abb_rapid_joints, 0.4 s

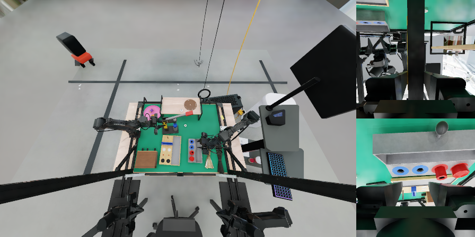R joints 33 74 38 -16 20 31, -126 -162 105, -3 67 -74, -99 5 8, 48. L joints 9 51 14 27 3 1, 39 144 190, 9 -98 -19, 100 9 0, 25. Camera -281 18 1024, 41 0 -91, 1 -100 0
T_ROB_R: MoveAbsJ [32.9,73.8,37.6,-15.7,19.6,31.2], vmax, fine, tool0;
T_ROB_R: g_MoveTo 47.7;
T_ROB_L: MoveAbsJ [9.1,50.8,13.6,26.6,3.2,0.7], vmax, fine, tool0;
T_ROB_L: g_MoveTo 24.9;

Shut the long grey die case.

T_ROB_R: MoveAbsJ [53.7,78.7,34.9,-20.7,31.4,48.9], vmax, fine, tool0;
T_ROB_R: g_MoveTo 47.9;
T_ROB_L: g_MoveTo 12.0;
